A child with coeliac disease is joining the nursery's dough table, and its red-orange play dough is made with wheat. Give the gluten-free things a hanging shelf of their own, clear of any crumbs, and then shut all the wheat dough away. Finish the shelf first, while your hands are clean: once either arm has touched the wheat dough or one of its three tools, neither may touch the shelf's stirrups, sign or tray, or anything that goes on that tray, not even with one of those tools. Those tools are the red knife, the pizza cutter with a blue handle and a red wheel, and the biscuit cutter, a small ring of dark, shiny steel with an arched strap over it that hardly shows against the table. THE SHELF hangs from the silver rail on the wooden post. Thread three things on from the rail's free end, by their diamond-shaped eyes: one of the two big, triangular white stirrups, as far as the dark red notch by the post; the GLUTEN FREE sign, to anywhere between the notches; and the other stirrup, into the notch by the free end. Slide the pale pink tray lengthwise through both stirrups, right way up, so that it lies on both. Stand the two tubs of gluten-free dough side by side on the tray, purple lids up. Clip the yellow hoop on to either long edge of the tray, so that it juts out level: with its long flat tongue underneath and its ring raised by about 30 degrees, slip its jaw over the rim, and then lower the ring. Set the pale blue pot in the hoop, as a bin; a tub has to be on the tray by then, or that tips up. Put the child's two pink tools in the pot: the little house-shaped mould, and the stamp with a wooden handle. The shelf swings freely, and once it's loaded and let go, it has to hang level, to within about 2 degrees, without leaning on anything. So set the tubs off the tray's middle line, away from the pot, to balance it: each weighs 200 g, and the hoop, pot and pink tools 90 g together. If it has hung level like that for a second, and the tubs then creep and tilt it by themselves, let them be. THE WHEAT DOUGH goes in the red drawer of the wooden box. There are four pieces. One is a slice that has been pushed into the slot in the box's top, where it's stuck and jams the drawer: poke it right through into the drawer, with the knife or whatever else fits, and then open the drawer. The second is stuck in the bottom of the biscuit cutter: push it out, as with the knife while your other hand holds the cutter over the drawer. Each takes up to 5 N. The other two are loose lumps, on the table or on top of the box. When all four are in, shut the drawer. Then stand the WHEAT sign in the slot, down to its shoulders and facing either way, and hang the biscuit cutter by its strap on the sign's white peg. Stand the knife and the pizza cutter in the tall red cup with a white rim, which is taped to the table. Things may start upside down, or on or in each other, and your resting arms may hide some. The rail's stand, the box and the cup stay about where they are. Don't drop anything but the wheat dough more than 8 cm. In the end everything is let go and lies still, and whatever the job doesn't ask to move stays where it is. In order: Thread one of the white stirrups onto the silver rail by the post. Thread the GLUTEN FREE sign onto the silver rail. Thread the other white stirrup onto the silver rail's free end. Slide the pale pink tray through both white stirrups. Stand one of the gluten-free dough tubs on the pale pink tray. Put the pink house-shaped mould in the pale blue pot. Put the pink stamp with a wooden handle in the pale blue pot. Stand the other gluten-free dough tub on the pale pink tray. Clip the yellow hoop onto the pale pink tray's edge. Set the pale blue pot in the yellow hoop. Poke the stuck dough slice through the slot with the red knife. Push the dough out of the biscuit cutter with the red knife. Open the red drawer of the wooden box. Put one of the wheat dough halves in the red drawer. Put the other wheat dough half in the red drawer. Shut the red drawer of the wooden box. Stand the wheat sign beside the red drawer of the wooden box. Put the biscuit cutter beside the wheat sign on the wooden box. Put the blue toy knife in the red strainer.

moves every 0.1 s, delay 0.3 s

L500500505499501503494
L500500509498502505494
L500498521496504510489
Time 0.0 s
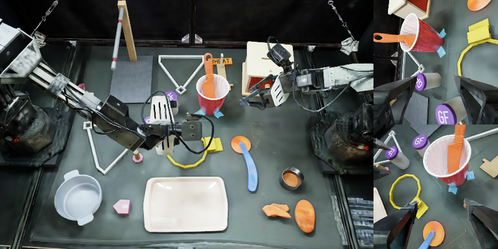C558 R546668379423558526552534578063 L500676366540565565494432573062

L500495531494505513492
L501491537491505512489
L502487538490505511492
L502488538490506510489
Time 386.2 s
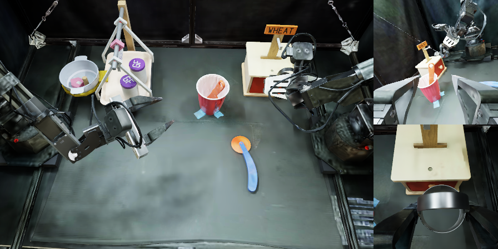C558 R576668397505564576600498494055 L494647352587503549454466582054

R490490509501498503490
R491491508501499503490
R490490508
R491490508
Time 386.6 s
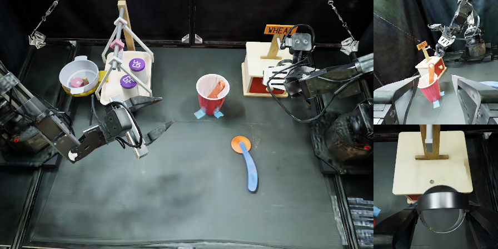C558 R575666401505564577600499495055 L494647352587503549454466582054

R491490509
R491490508501498502490
R491491506501498502490
R491492503501498502490
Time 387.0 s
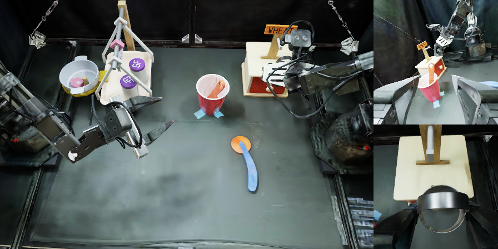C558 R575666403505564577600499494055 L494647352587503549454466582054

R491492502501499503490
R491492502501499503490
R491492502501499503490
R492492502
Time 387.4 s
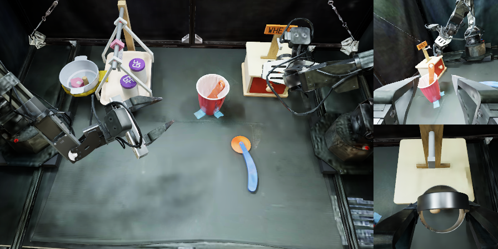C558 R575665404504564577600499495055 L494647352587503549454466582054

R494495501
R496497500
R498498500
hold
hold
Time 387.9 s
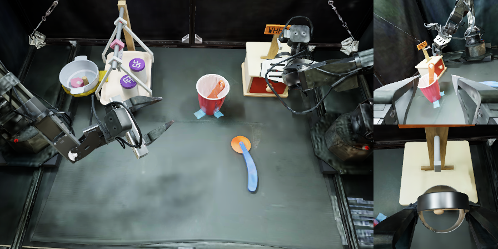C558 R573664404503564577600501495055 L494647352587503549454466582054

hold
R500500503
R500500506
R500499512501501499490
R500499517
R501500519
R500500520
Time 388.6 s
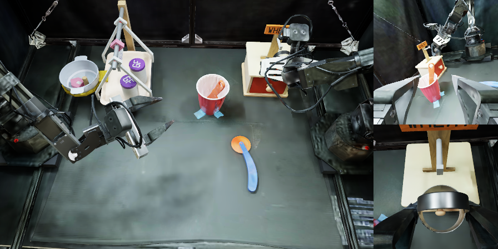C558 R573663406502563577600502495055 L494647352587503549454466582054

R501500520
R501501519
R500501512
R500502509
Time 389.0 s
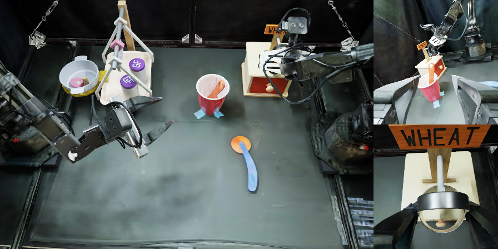C558 R573663413503563578600501495055 L494647352587503549454466582054

R499503509
R500506507
R501508504
R500509502
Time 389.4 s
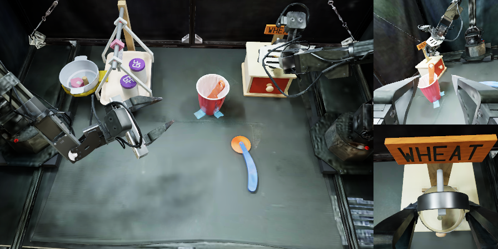C558 R573663417503563578600501495055 L494647352587503549454466582054

R502511501
R503512500
R504512499
R505511499
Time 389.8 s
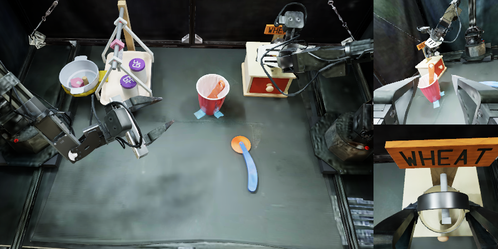C558 R572664418502563578600502495055 L494647352587503549454466582054

R505509499
R505508499
R506507498
R505506498
